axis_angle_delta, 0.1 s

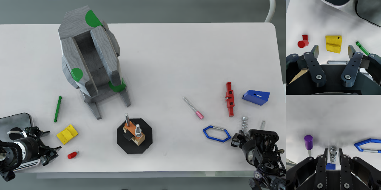R 336 -355 19, 57 -5 -82, 8 100 0, 28. L 287 338 60, 32 -38 -87, 76 65 0, 66. Camera 141 18 1183, 28 1 -96, 2 -100 0

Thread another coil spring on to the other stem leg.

right position: 0.2 0.0 0.0; rotation: 0.08 -0.95 0.30 0.5; gripper: 0.0
left position: 0.0 0.0 0.0; gripper: 6.6
